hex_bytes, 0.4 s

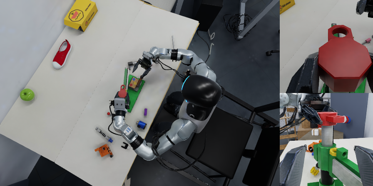R -10 956 341, -54 -20 -82, -84 3 54, 49. L -87 942 228, 6 28 96, 100 0 -6, 42. Camera 1159, 0 97 24, 100 0 0

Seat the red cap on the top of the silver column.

8008008008008008005F179780081781A7ED7FAFFF
